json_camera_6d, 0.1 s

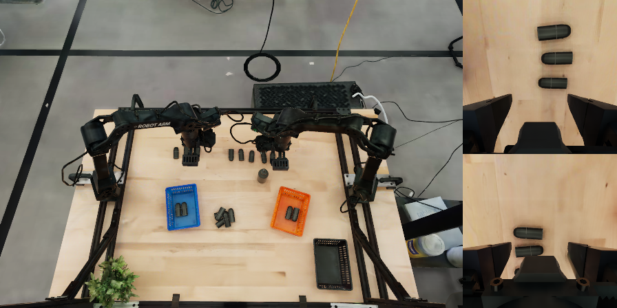R 171 2 1044, 2 42 91, -2 91 -42, 69. L -144 -13 1051, -3 41 91, 1 -91 41, 69. Camera 1031, 0 -41 -91
{"right": {"position": [0.171, 0.002, 1.044], "rotation": [1.000, 0.010, -0.026, -0.020, 0.909, -0.417], "gripper": 0.069}, "left": {"position": [-0.144, -0.013, 1.051], "rotation": [-0.999, -0.025, -0.023, 0.014, -0.912, 0.411], "gripper": 0.069}}

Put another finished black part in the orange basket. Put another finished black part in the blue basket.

{"right": {"position": [0.167, -0.007, 1.062], "rotation": [1.000, -0.004, -0.015, -0.003, 0.911, -0.412], "gripper": 0.071}, "left": {"position": [-0.141, -0.022, 1.069], "rotation": [-0.999, -0.036, -0.010, 0.029, -0.913, 0.407], "gripper": 0.070}}
